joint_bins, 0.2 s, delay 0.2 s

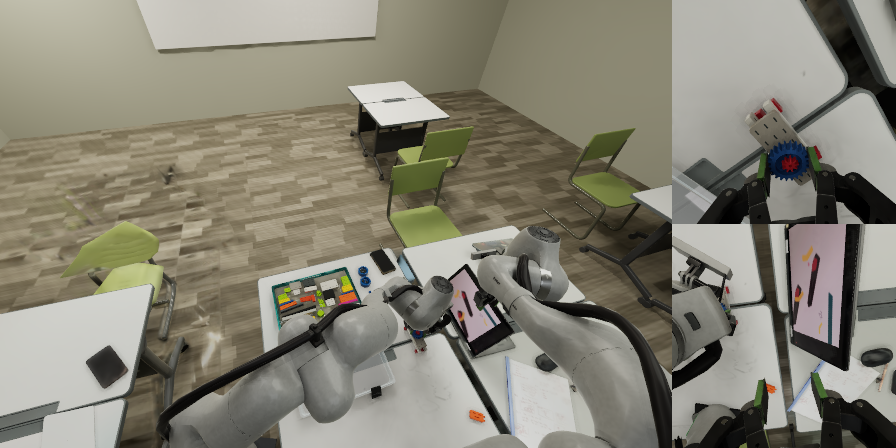R joints 20 -22 -36 -131 -13 113 -28, 431 -461 310, 0 0 -100, 34 -94 0, 50. L joints -60 48 8 -77 -7 124 -39, 434 -292 64, 0 0 -100, -18 -98 0, 44. Camera -55 5 1137, 70 4 -71, 7 -100 1

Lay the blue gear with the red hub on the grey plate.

128 128 128 128 128 128 128 147 128 128 128 128 128 128 128 10
